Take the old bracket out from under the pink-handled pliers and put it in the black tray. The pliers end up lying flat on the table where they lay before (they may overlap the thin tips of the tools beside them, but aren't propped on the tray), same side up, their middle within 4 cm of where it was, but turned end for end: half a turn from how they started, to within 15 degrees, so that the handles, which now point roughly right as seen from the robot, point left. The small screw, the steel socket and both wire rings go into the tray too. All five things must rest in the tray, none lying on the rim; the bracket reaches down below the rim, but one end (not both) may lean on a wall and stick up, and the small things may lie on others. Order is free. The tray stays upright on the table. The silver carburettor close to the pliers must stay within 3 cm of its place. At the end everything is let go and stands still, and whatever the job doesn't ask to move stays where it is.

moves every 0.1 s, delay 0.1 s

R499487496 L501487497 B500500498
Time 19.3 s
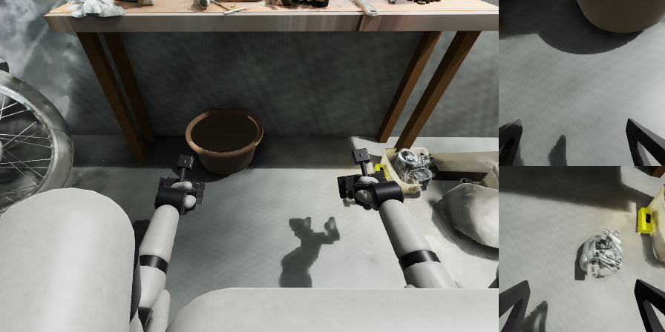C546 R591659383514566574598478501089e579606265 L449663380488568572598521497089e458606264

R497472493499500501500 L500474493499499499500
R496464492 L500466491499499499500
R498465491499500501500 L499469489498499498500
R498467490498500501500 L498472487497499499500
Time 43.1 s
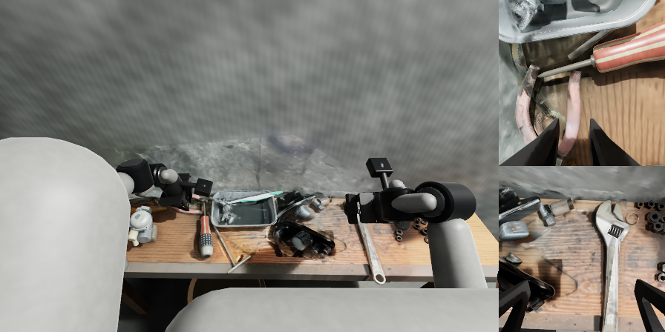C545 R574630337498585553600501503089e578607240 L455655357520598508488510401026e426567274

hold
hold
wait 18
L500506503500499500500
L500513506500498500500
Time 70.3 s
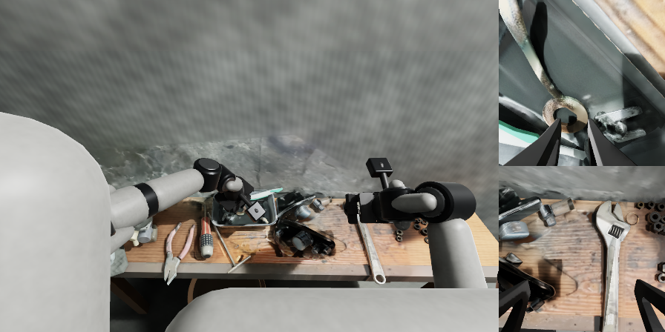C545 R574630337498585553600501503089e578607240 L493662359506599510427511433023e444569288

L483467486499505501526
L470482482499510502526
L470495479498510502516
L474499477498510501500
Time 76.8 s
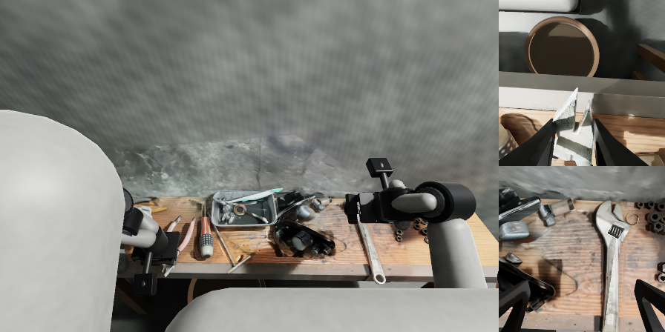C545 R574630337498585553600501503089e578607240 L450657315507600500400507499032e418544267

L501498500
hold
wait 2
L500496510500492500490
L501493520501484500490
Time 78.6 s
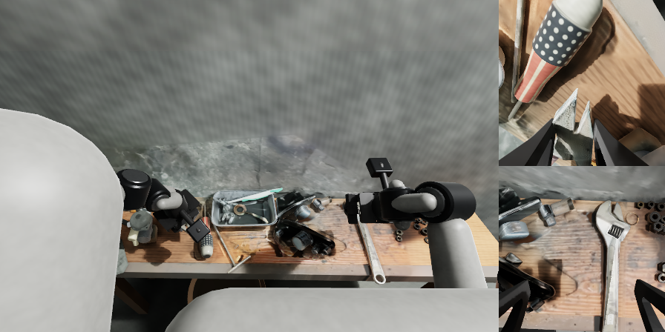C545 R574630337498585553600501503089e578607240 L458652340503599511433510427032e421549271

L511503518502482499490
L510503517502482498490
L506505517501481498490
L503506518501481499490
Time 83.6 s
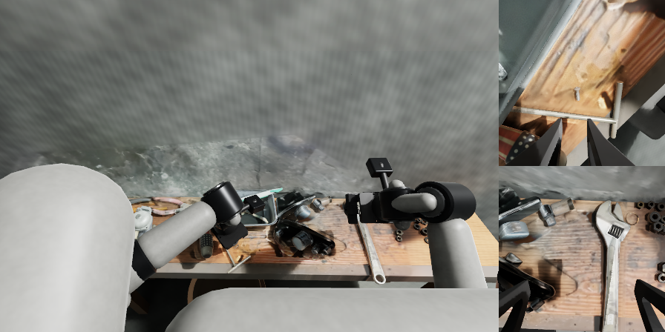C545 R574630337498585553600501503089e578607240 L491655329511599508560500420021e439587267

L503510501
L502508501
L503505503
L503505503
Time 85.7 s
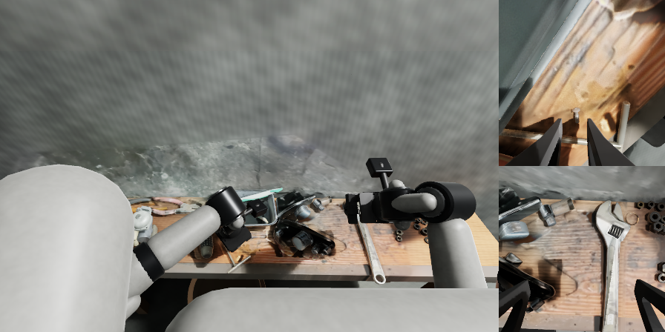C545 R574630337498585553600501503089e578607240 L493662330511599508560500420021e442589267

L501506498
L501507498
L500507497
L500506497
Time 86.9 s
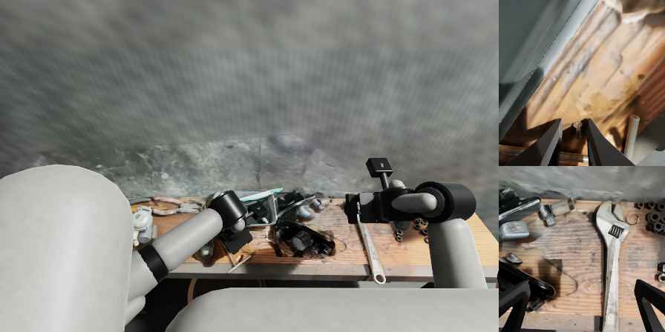C545 R574630337498585553600501503089e578607240 L493666331511599509560501420021e443590268

L500501498
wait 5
L500500498
L500500498500500500479
L500499498500500500479
L498498499500500500490
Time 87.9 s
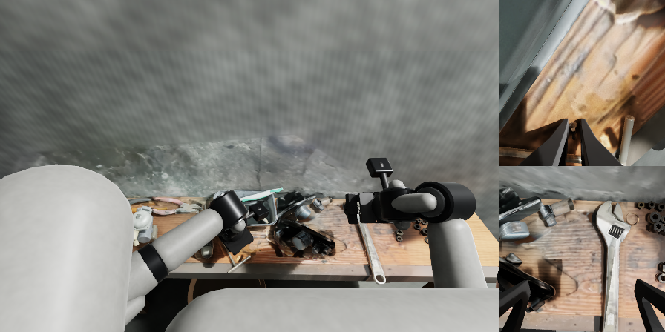C545 R574630337498585553600501503089e578607240 L494666330512599508560500420008e443590268

L498499498500500500495
L498499498500500500495
L499500498500499500495
L498493498
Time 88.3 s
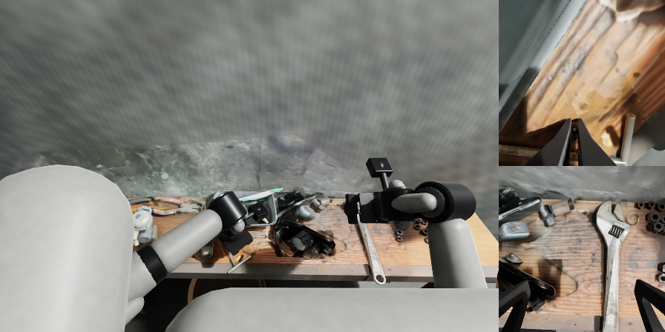C545 R574630337498585553600501503089e578607240 L494666330512599509560500420006e442590267

L497486497
L494468497
L492455496
L494467500
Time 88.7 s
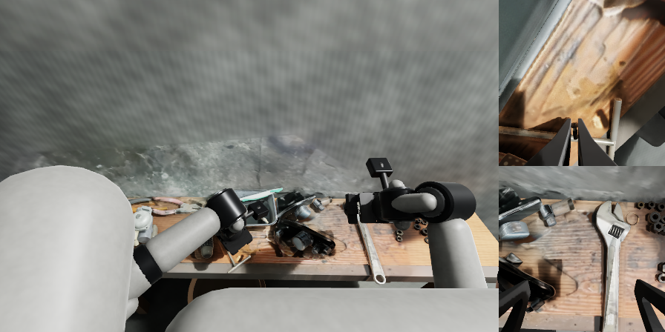C545 R574630337498585553600501503089e578607240 L493659328512599508560500420006e440588267

L495487503e494490506
L497500499e497494504
L496499501
L498496503
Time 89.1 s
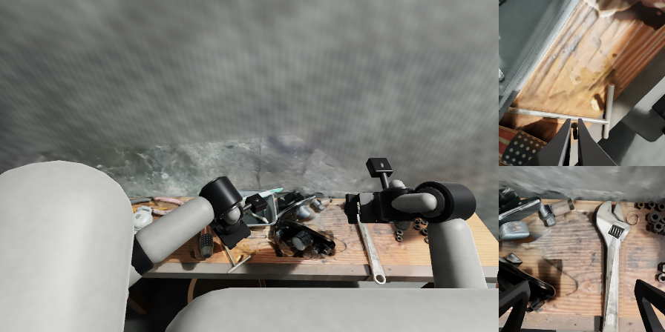C545 R574630337498585553600501503089e578607240 L493653328512599508560499420006e438585268

L498497502
L498498501
L499498501
L500498500
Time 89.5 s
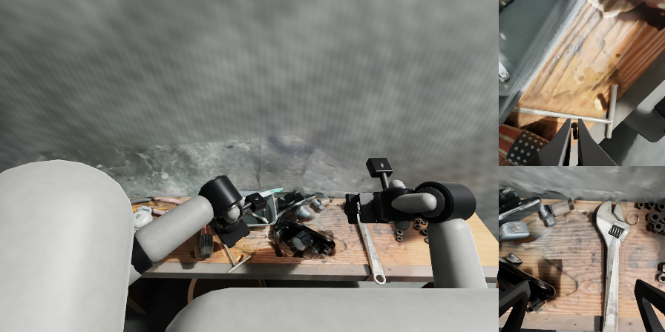C545 R574630337498585553600501503089e578607240 L492653329512599509560500420006e437585268

hold
hold
hold
L503497514499505500495
L506496529499509500495
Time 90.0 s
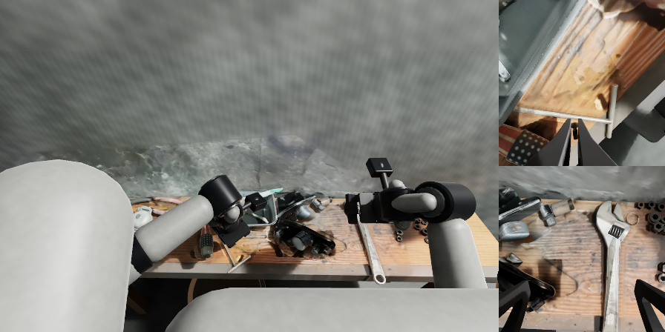C545 R574630337498585553600501503089e578607240 L492653329511599508560500420006e438584270

L506492533501508500495
L510490535502509499495
L512495533500511499495
L508495530500509500495
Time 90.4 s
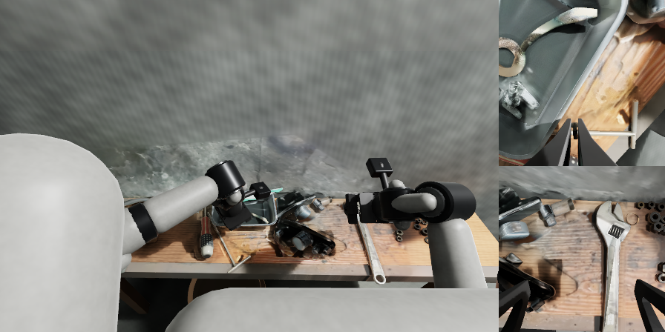C545 R574630337498585553600501503089e578607240 L494653340513599506549499413006e440576280

L507501525502506500495
L507512516501505500495
L506517509499504500495e513499509
L505510504
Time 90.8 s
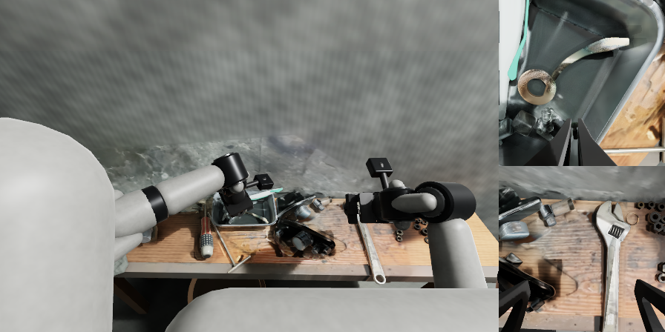C545 R574630337498585553600501503089e578607240 L496655349512599506542501409006e444573286

L505505505
L505507502
L504509501
L502508500
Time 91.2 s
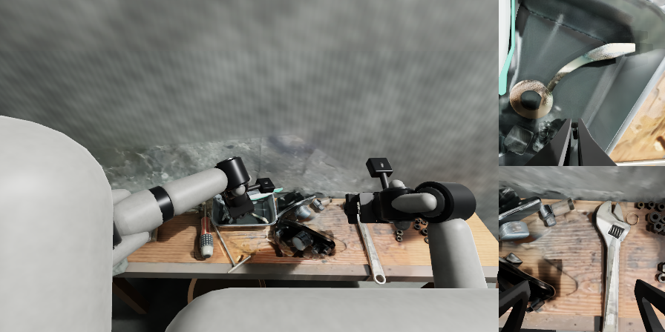C545 R574630337498585553600501503089e578607240 L497659350513599505540500409006e447573288

L503508500
L502509501
L502508501
L502507500
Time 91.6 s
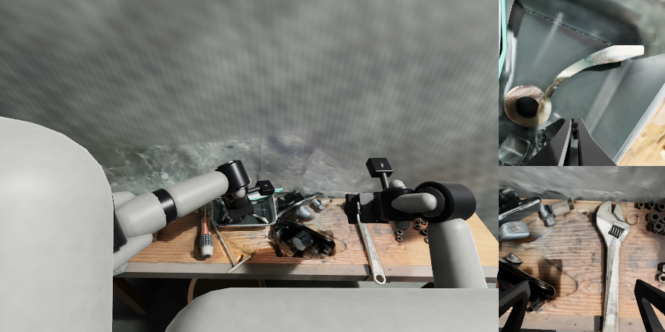C545 R574630337498585553600501503089e578607240 L497662350513599505540499409006e448574288

L502504500500500500514
L502502500500500500510
L502500501501500500508
hold
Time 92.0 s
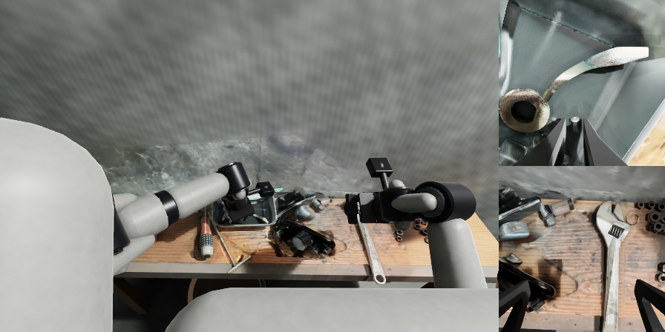C545 R574630337498585553600501503089e578607240 L497663350513599505541499409015e449575288

hold
hold
hold
hold
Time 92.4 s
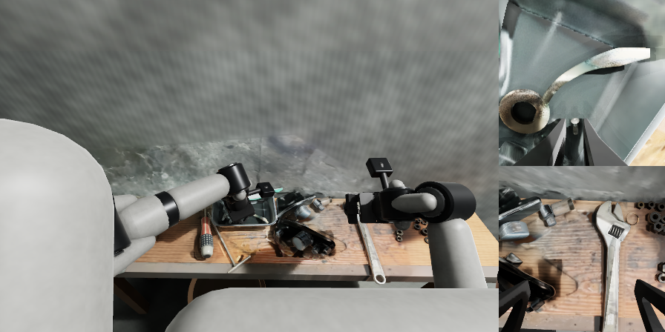C545 R574630337498585553600501503089e579607240 L497664351512599505541500409015e449575288

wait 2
R506501501498494498460 L499484499
R512503503496489496460 L497469499
R513503504496488496460 L496466499
R516502505497488495479 L484469497501502501540
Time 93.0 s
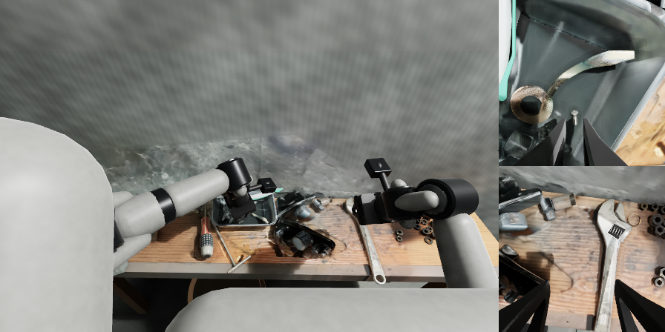C545 R576631337495587549599498513047e587604241 L498657351513599507541501409015e446573287

R515504504496486495495 L478472489502504502540
R515503504496488495500 L475478489502503503532
R515502504497489495500 L471484489504503504513
R512504503496487496500 L467488486506505505505
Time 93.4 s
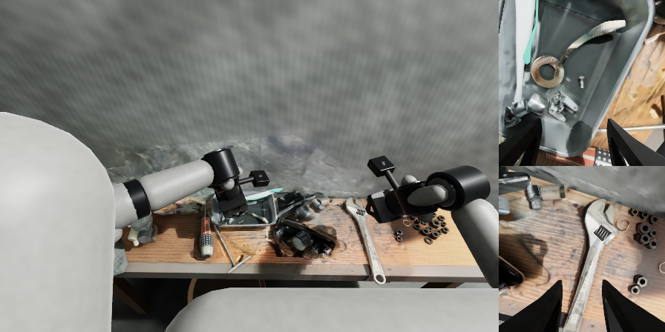C545 R583632339493589545596493528033e603593244 L491647349511599511536507407057e437566284

R514505502495488496500 L467491484505505505500
R516503504496488495500 L464492486505505505500
R515503504496487495500 L466490486506506505500
R517503504496489495500 L468491486505505505500
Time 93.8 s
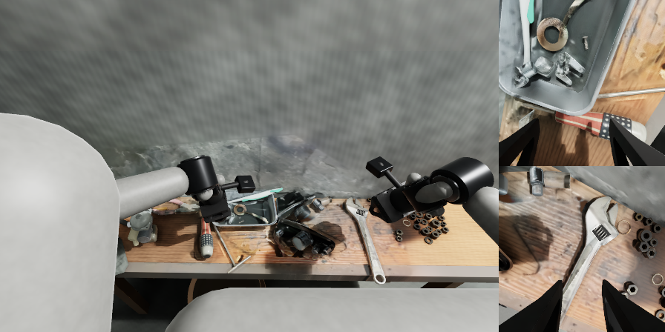C545 R586635340489592538589492545033e614580248 L479643344507598519528516406059e427559277

R518501505497489495500e520456515 L466491486506505505500
R517502505497487495500e516456516 L465490485507506505500
R518501504496489495500 L466493484505505505500
R518499507497489494500 L465493484505505505500
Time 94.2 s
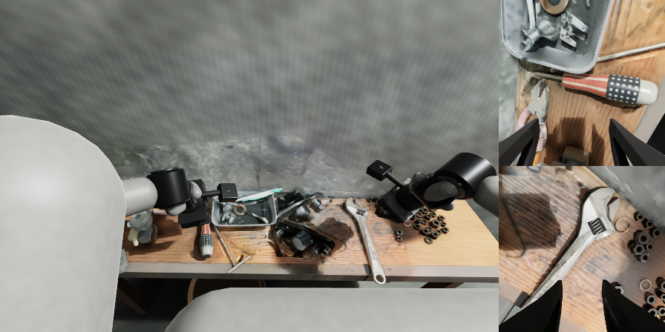C545 R591638341489595530579490560033e621565254 L467639340503596528519527406059e420550269

R516501506497487495500 L466490485506506504500
R515501505497489496500 L468492484505505504500
R517500506497489495500 L465492484505504505500
R515501506497487495500 L467490483506506505500
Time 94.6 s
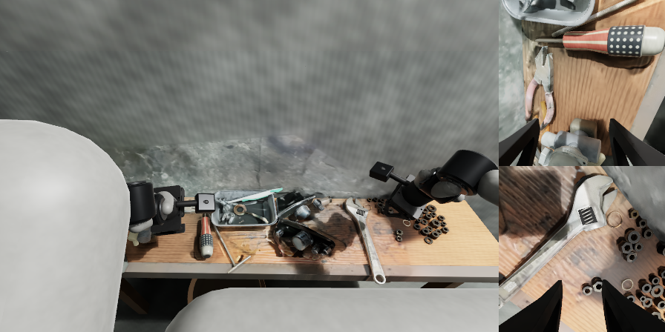C545 R597639343490597524568489573033e623558257 L455636335501593537510536407059e415539261

R515501504497489496500 L469491484505505505500
R517502505496487495500 L479496490502502503500
R519504505495484494500 L494498495
R521505506494483494500 L501500497
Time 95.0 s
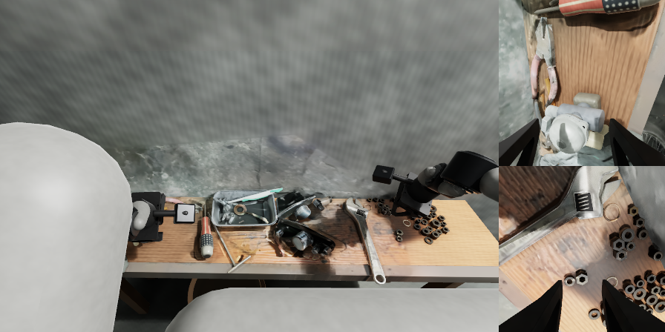C545 R603641344493598517552489585033e623555260 L446633331498591542503542409059e413531256

R519504508495483495500 L501500498
R518505507495482495500 L501500498
R518506505494482495500 L500500498
R517507505494483494500 L500500498
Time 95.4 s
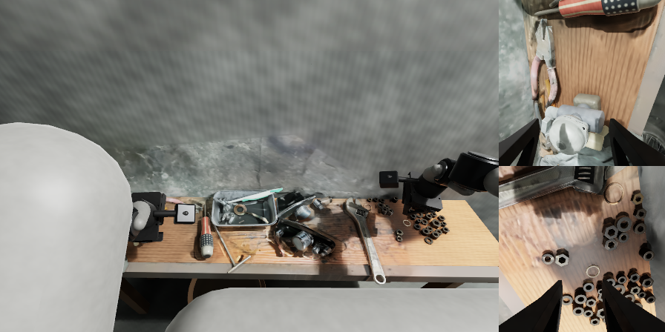C545 R612644347498600508528493596033e621555263 L446633331499591542503542409059e413531256

R516508506494483494500 L501499498
R514514505495485496500
R513518504496490497500
R508513502498494498500
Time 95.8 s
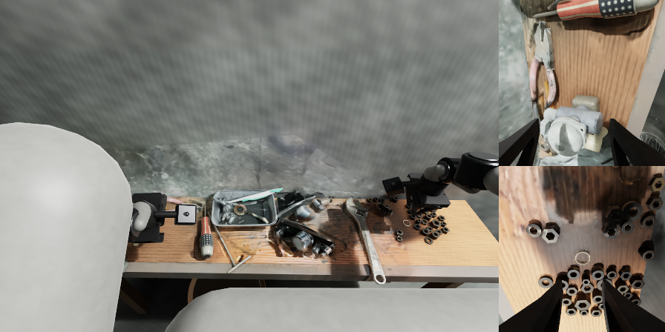C545 R619649349504600501506499600033e619558266 L447633331499591542503542409059e414531256

R502513501 Le503495503
R502512502 Le503495504
R503513502 L499495506
R502510503 L501493509
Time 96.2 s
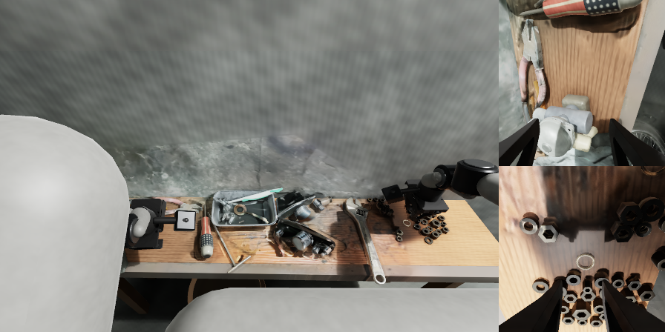C545 R621655348506600499503501600033e617562268 L446635329499591541503541409059e414530256

R500508502
R501507502 L501502496
R501507502
R502507501
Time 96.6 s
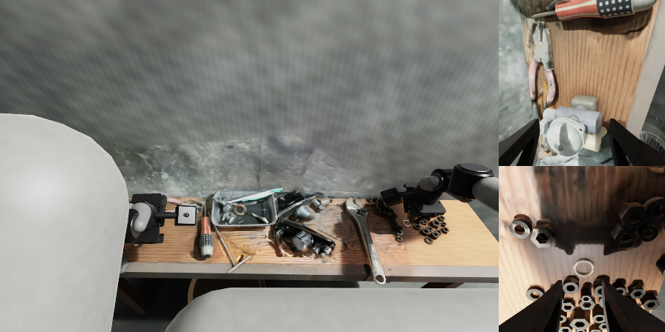C545 R622658349506600499503501600033e615564269 L446633330499591542502542409059e414530256

R501507501
R501504501
hold
hold
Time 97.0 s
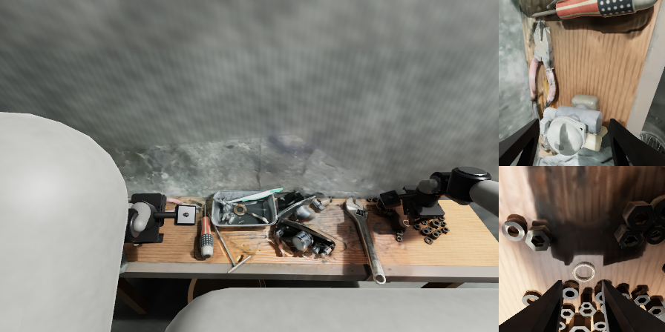C545 R622661349505600499503501600033e614566270 L446633330499591542503542409059e414530256

hold
hold
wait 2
R501504500
R502508500
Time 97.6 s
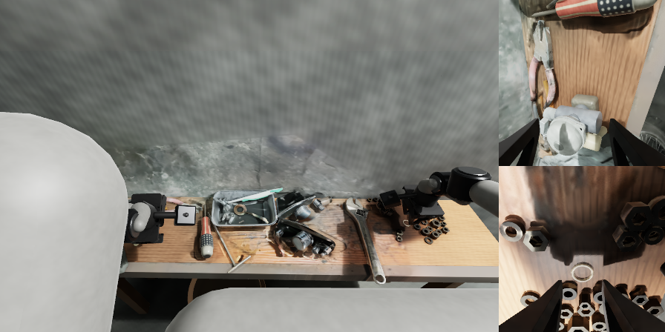C545 R623661349506600499502501600033e614566270 L446633330499591542503542409059e414530256

R501507500
R499505500
R500504501
R500502501
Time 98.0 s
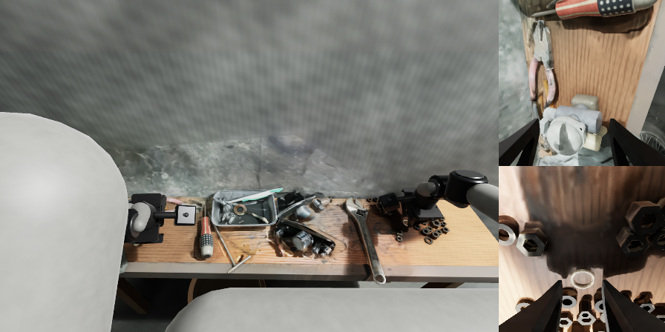C545 R623664349506600499502501600033e612568271 L446633330499591542503542409059e414530256

R500502500
R500503501
R500503500
R499503500
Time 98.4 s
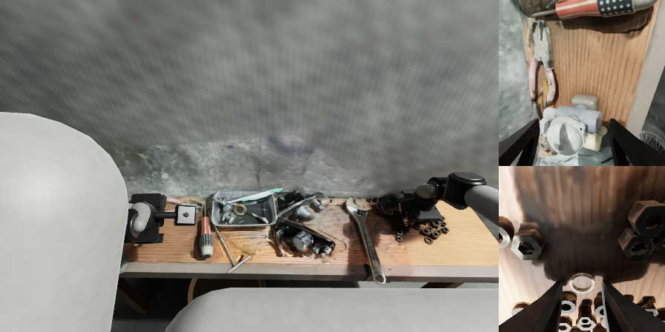C545 R624666349506600499502501600033e611569271 L446633330499591542503542409059e414530256

R499502501
R500502500
hold
hold
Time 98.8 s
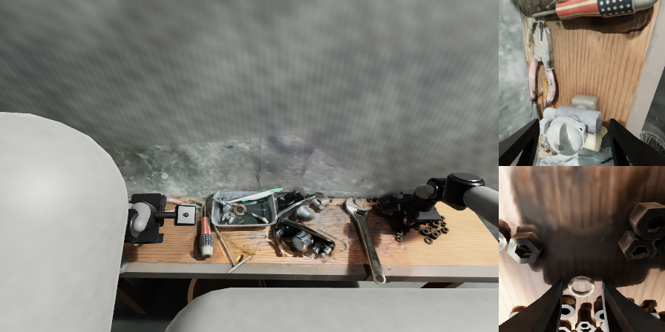C545 R623666349505600499502500600033e611569272 L446633330499591542503542409059e414530256

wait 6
R501500499
R501499499
R501499499500501500466
R500499499500501500466
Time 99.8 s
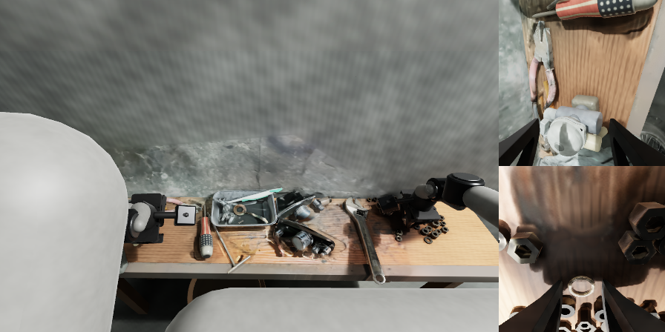C545 R623666349505600500502500600027e611570272 L446633330499591542503542409059e414530256

R500499498499500500479
R500499498499500500479
R499499499499500500479
R500492500
R500484500
R500467500
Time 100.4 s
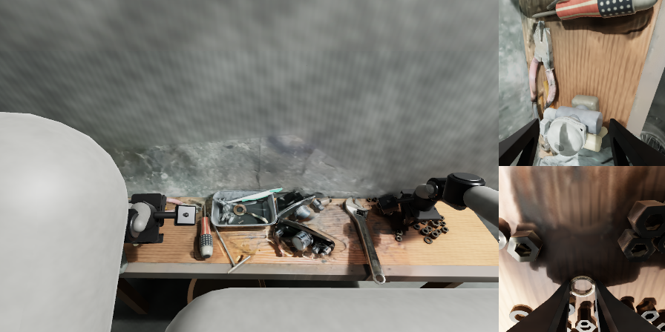C545 R623665349505600500502500600021e612568271 L446633330499591542503542409059e414530256

R499454499
R502465501
R506485500
R502500496
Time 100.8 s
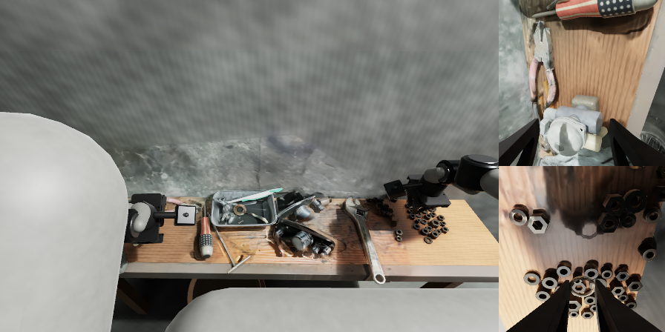C545 R623651351506600501502499600021e617561268 L446633330499591542503542409059e414530256

R500503495
R499500497
R500500498
hold
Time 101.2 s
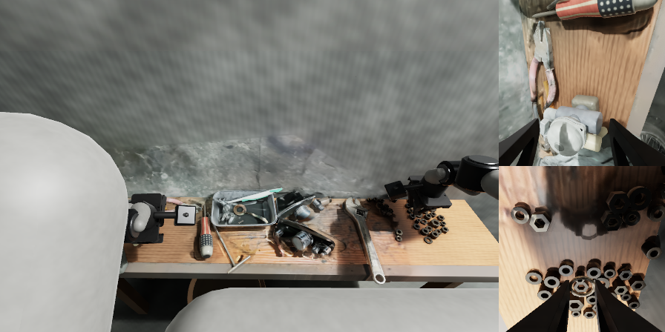C545 R623652350506600500502499600021e617561268 L446633330499591542503542409059e414530256

hold
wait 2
R494478500500501504490
R488457500500501507490
R480462503502500504490
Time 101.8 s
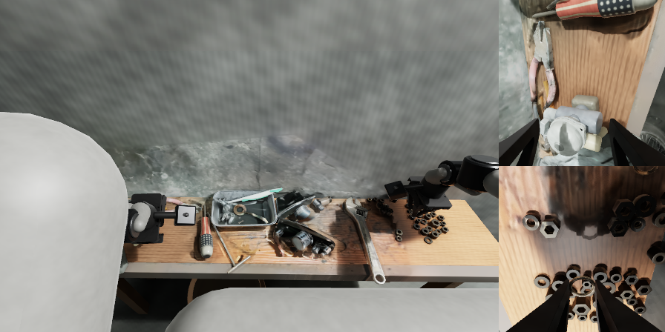C545 R620649348501600498503502600021e618559267 L446633330499591542503542409059e414530256

R474480504
R464495502501499501490
R472502498
R474498502500500501490
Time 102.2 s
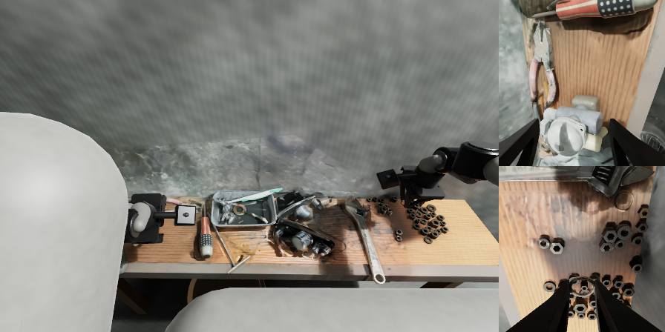C545 R610642350498600500503500600021e620555266 L446633330499591542503542409059e414530256

R469497502500501501490
R459498503501499502490
R472496505
R475496504501499501490
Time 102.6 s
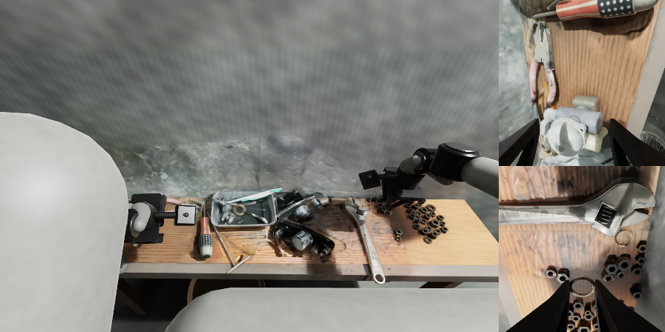C545 R598642349496600499504501600021e618557268 L446633330499591542503542409059e414530256

R470496503
R460497503501499502490
R470496503502499502490
R475496504502500501490
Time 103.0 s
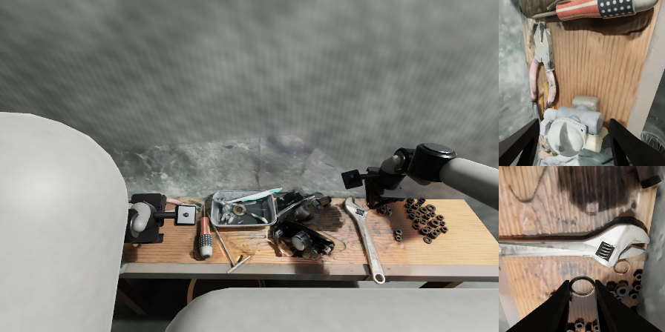C545 R586642349494600499504502600021e616560270 L446633330499591542503542409059e414530256

R471496504
R459497503501499502490
R470495504501498502490
R474495505501499501490
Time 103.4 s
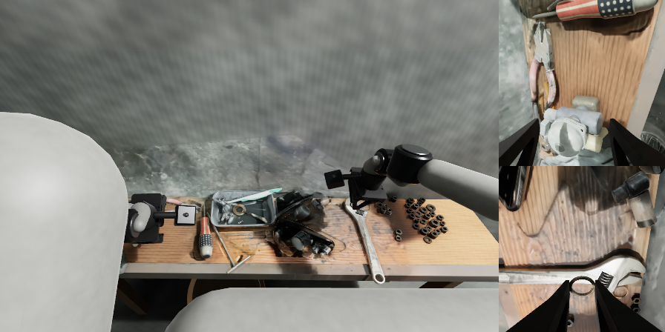C545 R574643349492600499504502600021e613563272 L446633330499591542503542409059e414530256

R470496505502500501490
R459497503
R472496503
R473494505501500502490
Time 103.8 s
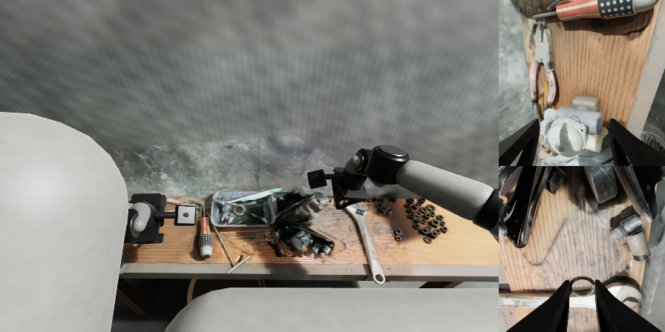C545 R563643349491600499504502600021e609567275 L446633330499591542503542409059e414530256

R470495505
R460496504501499502490
R471497502
R475496504
